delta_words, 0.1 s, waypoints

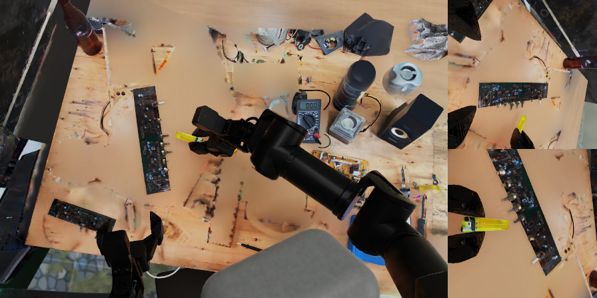R -84 1182 338, -60 77 20, 32 1 95, 21. L -225 1091 124, -13 61 78, 98 0 17, 92. Camera 1220, 0 97 25, 100 0 0

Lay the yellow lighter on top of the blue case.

R right 27 up 49 near 20 tipleft 1 close 12 L right 0 tipaway 0 open 1
